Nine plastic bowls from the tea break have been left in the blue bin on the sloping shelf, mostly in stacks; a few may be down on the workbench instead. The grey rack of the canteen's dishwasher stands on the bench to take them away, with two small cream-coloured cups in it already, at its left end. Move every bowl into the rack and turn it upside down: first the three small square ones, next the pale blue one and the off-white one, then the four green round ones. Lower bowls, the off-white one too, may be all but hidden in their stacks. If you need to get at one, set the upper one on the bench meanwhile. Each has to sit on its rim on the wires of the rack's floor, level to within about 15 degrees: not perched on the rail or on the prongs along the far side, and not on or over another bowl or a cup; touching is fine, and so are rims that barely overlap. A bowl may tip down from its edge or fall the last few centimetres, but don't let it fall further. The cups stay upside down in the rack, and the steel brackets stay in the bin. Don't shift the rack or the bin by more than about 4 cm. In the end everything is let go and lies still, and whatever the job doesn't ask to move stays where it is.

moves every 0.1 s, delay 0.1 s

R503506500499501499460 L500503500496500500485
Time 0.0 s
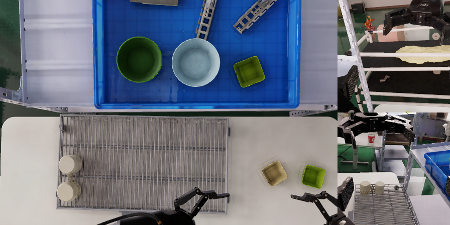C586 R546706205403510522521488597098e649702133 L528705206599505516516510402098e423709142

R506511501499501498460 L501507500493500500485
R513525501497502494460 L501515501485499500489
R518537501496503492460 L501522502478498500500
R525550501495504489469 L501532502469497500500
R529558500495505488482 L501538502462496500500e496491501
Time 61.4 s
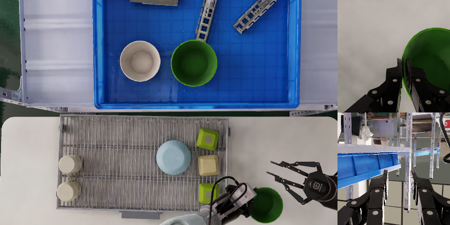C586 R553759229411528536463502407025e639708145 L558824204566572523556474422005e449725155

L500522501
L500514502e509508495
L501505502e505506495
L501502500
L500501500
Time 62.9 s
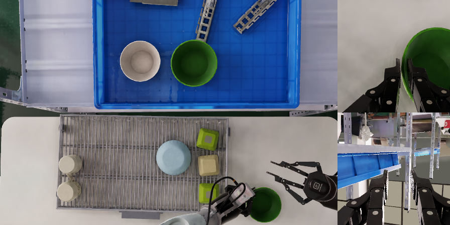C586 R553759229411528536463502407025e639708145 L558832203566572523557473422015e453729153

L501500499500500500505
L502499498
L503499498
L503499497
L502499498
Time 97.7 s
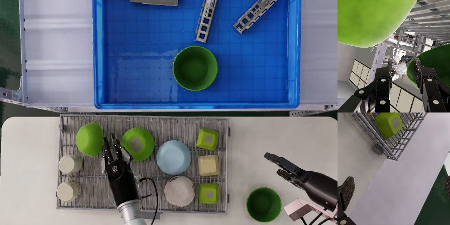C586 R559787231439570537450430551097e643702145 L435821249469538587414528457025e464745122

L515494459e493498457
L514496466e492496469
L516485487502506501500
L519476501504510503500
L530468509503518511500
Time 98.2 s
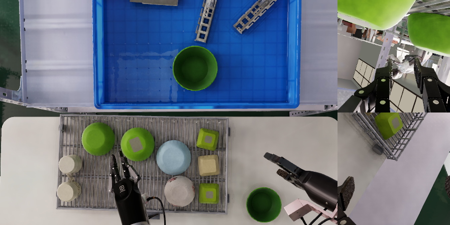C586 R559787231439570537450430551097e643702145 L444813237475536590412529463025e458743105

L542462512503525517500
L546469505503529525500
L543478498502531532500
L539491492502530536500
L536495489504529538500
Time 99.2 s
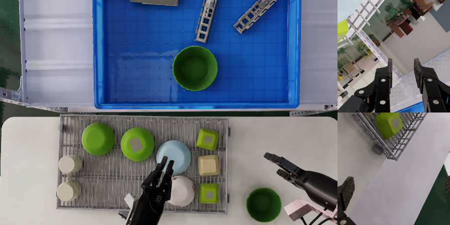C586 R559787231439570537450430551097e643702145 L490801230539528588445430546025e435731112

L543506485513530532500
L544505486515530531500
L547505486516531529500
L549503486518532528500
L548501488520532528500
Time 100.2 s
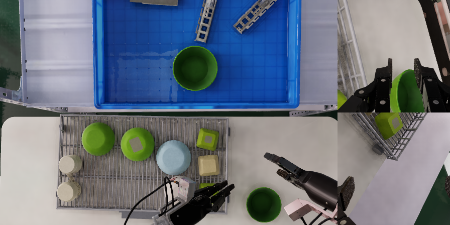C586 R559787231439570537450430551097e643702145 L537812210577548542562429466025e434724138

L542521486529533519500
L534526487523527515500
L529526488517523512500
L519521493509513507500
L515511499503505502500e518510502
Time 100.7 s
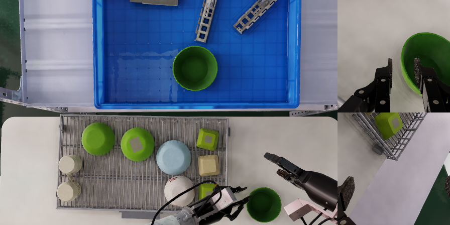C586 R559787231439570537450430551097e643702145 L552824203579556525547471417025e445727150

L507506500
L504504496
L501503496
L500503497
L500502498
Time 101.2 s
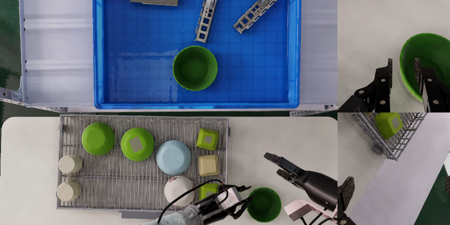C586 R559787231439570537450430551097e643702145 L555826203579557524545473415025e449729150

L501502497
L500502498
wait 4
L503504501
L506508502
L512513503
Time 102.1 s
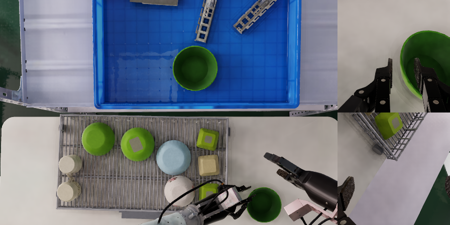C586 R559787231439570537450430551097e643702145 L555828203579557524545473415025e452730150

L516516503
L515512502
L512506500
L506502501500499499475
L503501501500499499475
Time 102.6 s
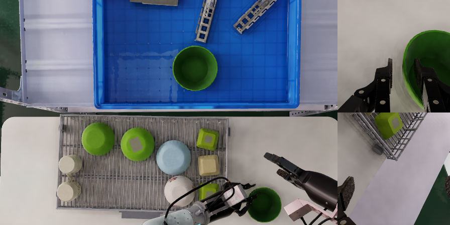C586 R559787231439570537450430551097e643702145 L560833204579557524545473415020e460733151

L501501500499499499485
L500501500500500500494
L499501500500500500494
L499501500500500500494
L499497500
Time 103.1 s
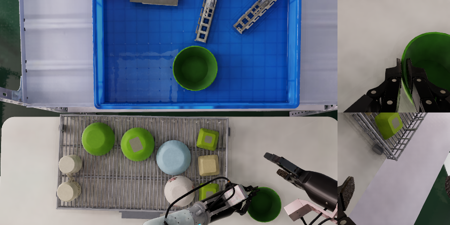C586 R559787231439570537450430551097e643702145 L561833204579556524545473415007e460734151

L499494501
L497483501499498499494
L495474503498495497494
L482470505489483489494
L470473506479470483494
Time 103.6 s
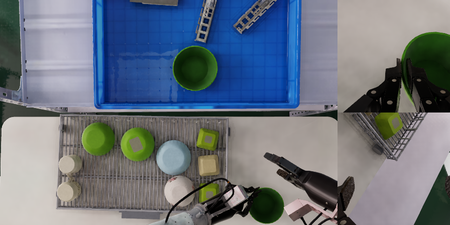C586 R559787231439570537450430551097e643702145 L560823206580552530553462424007e452732145

L459483500474466480494
L459486495473467478494
L457491493472468477494
L458491492473469475494
L455492492474469473494
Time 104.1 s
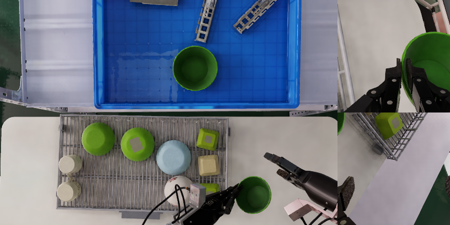C586 R559787231439570537450430551097e643702145 L542815209574542552557419485007e441734126

L455492490476469472494
L453493489478469471494
L453493488479470469494
L452493489480470468494
L449494490481470468494
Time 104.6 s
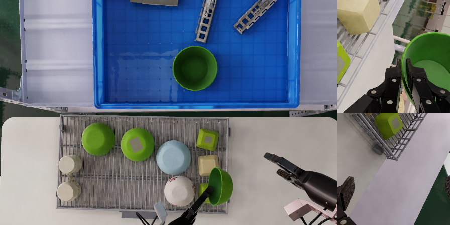C586 R559787231439570537450430551097e643702145 L517810207557534575499409542007e439733104

L452493493483471466494
L454491497484472464494
L455494502485473462494
L458495505487473461494e505499487
L461499508489474461494e508504493
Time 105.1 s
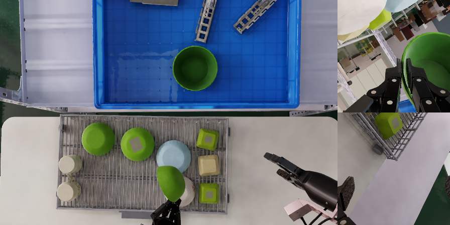C586 R559787231439570537450430551097e643702145 L492807208535531588424454546007e440732093

L464503510490474459494
L470507513492478462494
L475508515495480465494
L485514513498488479494
L495520509500495492494
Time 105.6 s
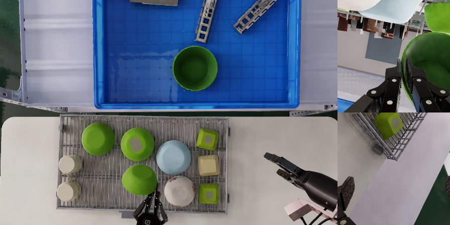C586 R559787231439570537450430551097e643702145 L476811212518531593403523511007e445735094

L499519507
L500515506
L501508505
L501503505
L501498505
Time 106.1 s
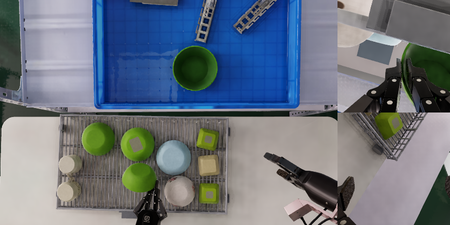C586 R559787231439570537450430551097e643702145 L475821213517530594404528508007e453741101

L500497504
L500496503
L500497503
L500497503
L500498502
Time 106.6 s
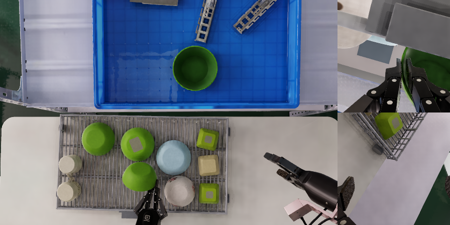C586 R559787231439570537450430551097e643702145 L475820214517530594404528508007e454741102

hold
hold
hold
L500502500500500500520
L501503500500500500520
L501505500499500500516
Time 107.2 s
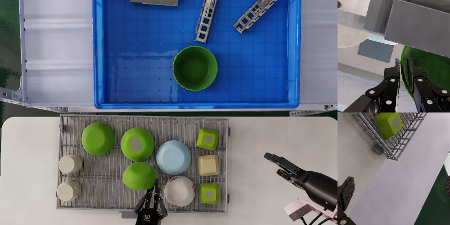C586 R559787231439570537450430551097e643702145 L475820214517530594404527508015e454742102

L500505499499500500505
L499503493
L498500488
L496499472
L493496460
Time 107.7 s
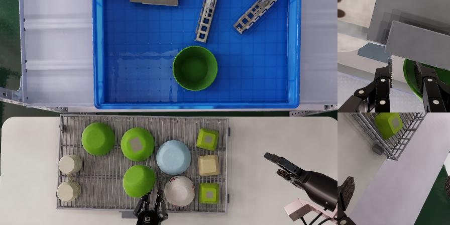C586 R559787231439570537450430551097e643702145 L475821211517530594404528509026e455742101

L491497454
L491497454
L493496466500501502500
L495495478500502503500
L500481495505506508500
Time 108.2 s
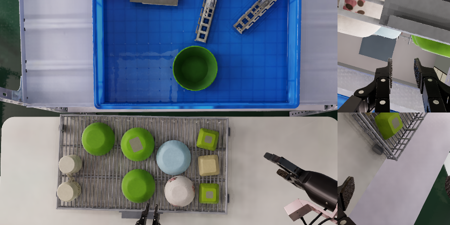C586 R559787231439570537450430551097e643702145 L472818193518529594404526510026e453738092

L502468507509511513500
L503454519514516520500
L503444528517520526500
L502441535519522530500
L501442538519522533500
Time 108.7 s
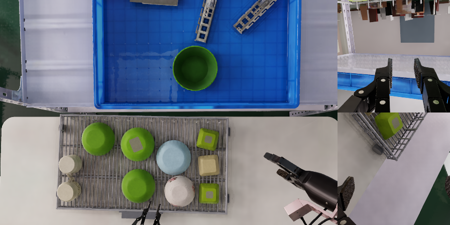C586 R559787231439570537450430551097e643702145 L477798199535517592408488537026e441732095

L499444543519521534500
L499444546519521534500
L497445550520519533500
L496445552520517531500
L497445552519514529500
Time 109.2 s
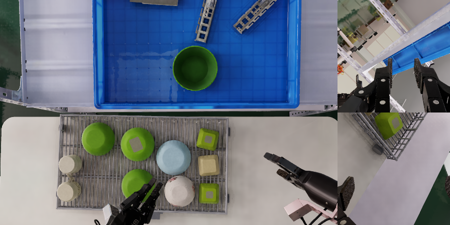C586 R559787231439570537450430551097e643702145 L480774219559515579451429550026e421716111

L498443552520513529500
L500441550521512529500
L499439551522510528500
L501440551524509529500
L503442552525509531500
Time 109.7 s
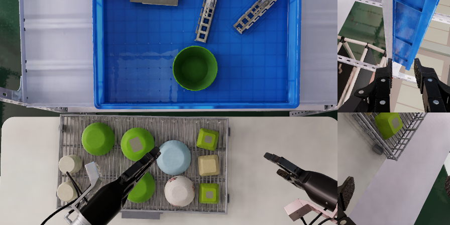C586 R559787231439570537450430551097e643702145 L482749244568523570511403521026e414699129

L506448555526509534500
L507451558528509536500
L510464563528510538500
L514475567528510540500
L514491567524509538500
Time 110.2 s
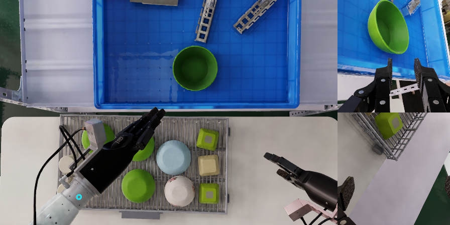C586 R559787231439570537450430551097e643702145 L484738268561535571566428478026e416692144

L517502563521508536500
L516512550514506527500
L518515536509505518500
L512515522504502509500
L510511512
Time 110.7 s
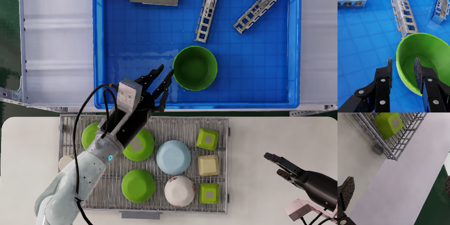C586 R559787231439570537450430551097e643702145 L489743293550542575587478455026e429690163

L504506506
L502503502
hold
hold
hold
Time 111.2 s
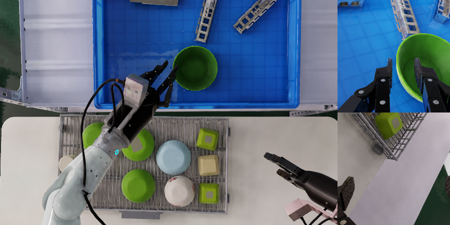C586 R559787231439570537450430551097e643702145 L491745295550543576587479455026e432692166

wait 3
L501503504
L503507507
L508514511
L511518514
L511515511
L511510506
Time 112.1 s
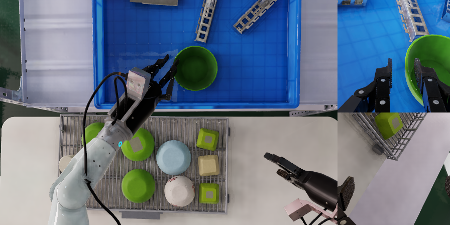C586 R559787231439570537450430551097e643702145 L492750300549542576587480455026e438695170

L506504503500501500474
L503502501500501500474
L501500500500500499485
L501500500500500500495
L501500499500500500495
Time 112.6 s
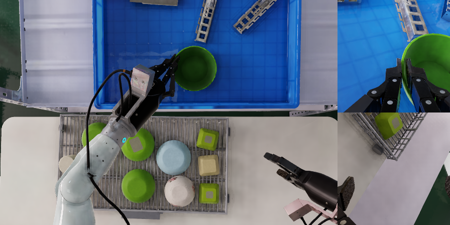C586 R559787231439570537450430551097e643702145 L494752302550542576587479455006e442696173

L501500499500500501495
hold
hold
hold
hold
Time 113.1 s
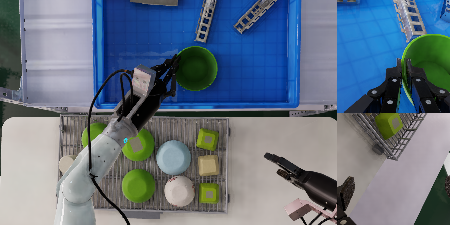C586 R559787231439570537450430551097e643702145 L495752302550542576587479455006e441696172

L499494499
L499488498
L495473496500497493495
L490460494499494486495
L479459481495490472495
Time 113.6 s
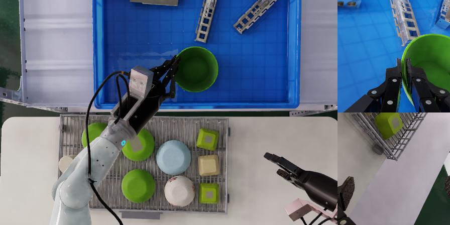C586 R559787231439570537450430551097e643702145 L494744299551539577586469459006e435695166

L473462470492488461495
L467481454488489459495
L469496443485492459495
L472509439485494463495
L475517440486495468495
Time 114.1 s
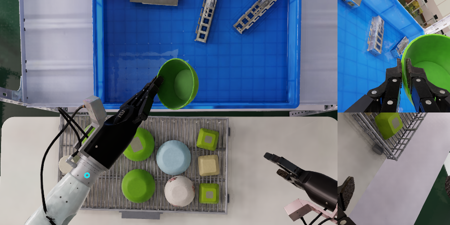C586 R559787231439570537450430551097e643702145 L482728279558514580546413483006e421701145

L479528439485496472495
L479533441485496474495
L477542443483495474495
L477548444482494474495
L476555448479492474495
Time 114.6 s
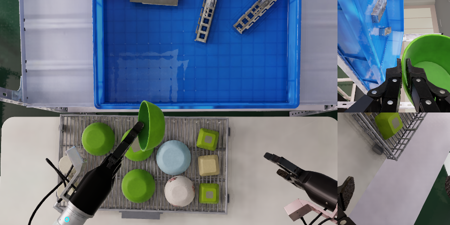C586 R559787231439570537450430551097e643702145 L472738254556507582503400506006e416707124

L476559452477491473495
L478561457476489471495e506511469
L479562462474487468495e508512473
L480563467473485465495
L480563472473483463495
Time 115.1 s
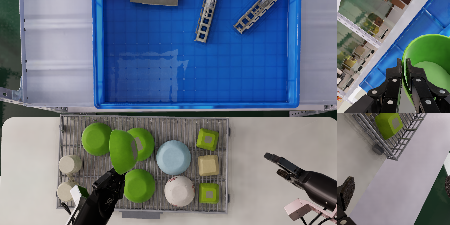C586 R559787231439570537450430551097e643702145 L460764234546516587449425541006e418711109

L480561477475480462495
L480559480476478462495
L479558479478476463495
L478558478480475464495
L482553477485477468495
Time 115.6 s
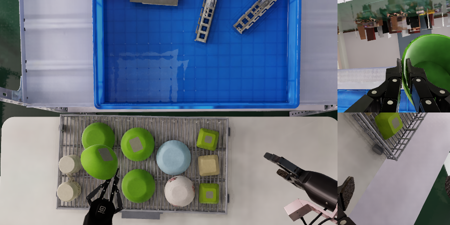C586 R559787231439570537450430551097e643702145 L446793224527531591404496529006e423718103

L482550477488479475495
L487542484492486485495
L496535491496493493495
L499525499500497498495
L501520503
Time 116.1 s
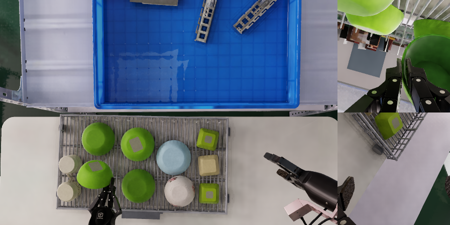C586 R559787231439570537450430551097e643702145 L439815216514540590404528503006e430726101

L501513504
L502506505
L501502504
L501501502
hold
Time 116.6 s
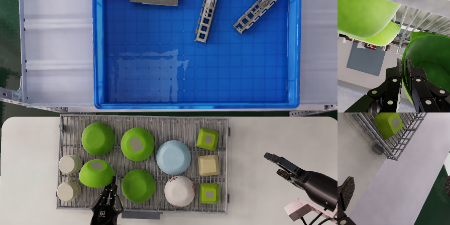C586 R559787231439570537450430551097e643702145 L439820216514540591404528503006e437732106

hold
hold
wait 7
L500502500500500500521
L500504500500500500521
L500507498499501501517
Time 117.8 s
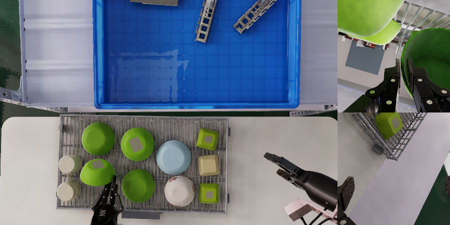C586 R559787231439570537450430551097e643702145 L439820217514539591404529502015e437732106

L501508497498501501505
L499504492
L499500487
L495497472
L493495460
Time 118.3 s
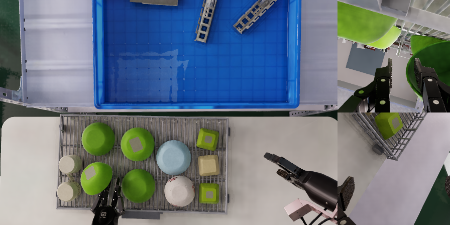C586 R559787231439570537450430551097e643702145 L440821214514540591404529502026e437732105

L492497451
L492496449
L493495459
L493496469499501501500
L496486493501502498500e493493497
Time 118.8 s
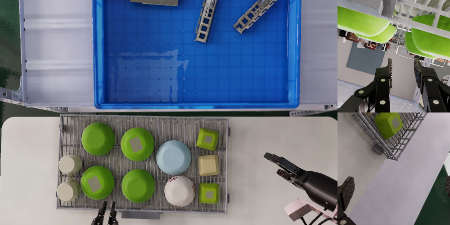C586 R559787231439570537450430551097e643702145 L437817195514539591404529503026e435728094

L496481509502504497500
L494470528503505496500
L490465541502506496500
L490461548503506497500
L489460550503506499500
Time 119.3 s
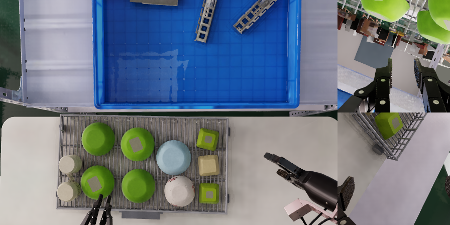C586 R559787231439570537450430551097e643702145 L435804205523535591408538509026e428722099

L492466543503505500500
L492471536503504501500
L495483523
L495489515
L498496506
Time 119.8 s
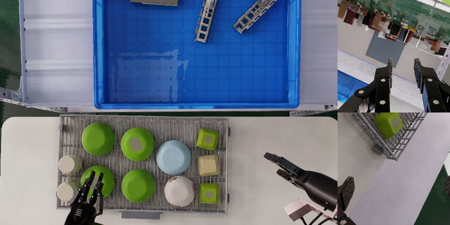C586 R559787231439570537450430551097e643702145 L433791223529531591409539516026e421716109

L499499501
L498501499
L498501499
L498501499
L498501499
L499501499
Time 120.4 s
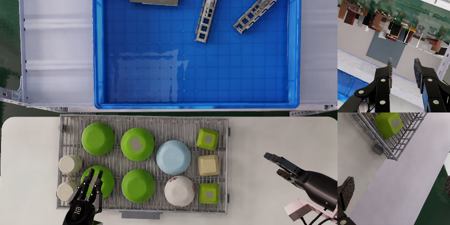C586 R559787231439570537450430551097e643702145 L433790224529531591409539516026e420715109

hold
hold
hold
hold
hold
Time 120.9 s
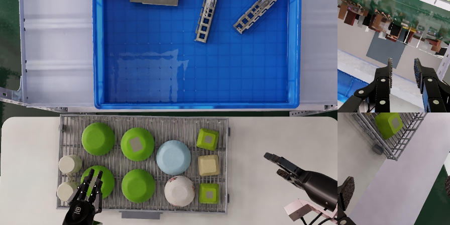C586 R559787231439570537450430551097e643702145 L433790224529531590409539516026e420715109

hold
hold
hold
hold
hold
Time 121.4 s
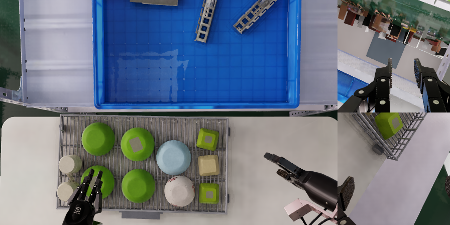C586 R559787231439570537450430551097e643702145 L432790224529531590409539516026e420715109

hold
hold
hold
hold
hold
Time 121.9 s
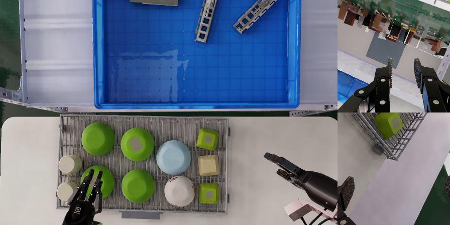C586 R559787231439570537450430551097e643702145 L432790224529531590409539516026e420715109

done
